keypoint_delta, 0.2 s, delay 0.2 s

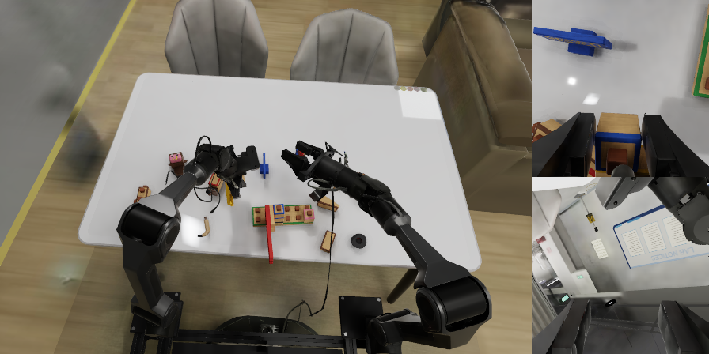R 71 644 454, -78 5 62, -58 -41 -70, 47. L -75 861 506, 25 93 28, 15 24 -96, 31. Camera 960, 0 86 51, 100 0 0

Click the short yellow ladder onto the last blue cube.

R500500500503502503497498497 L517514496467502505491519445
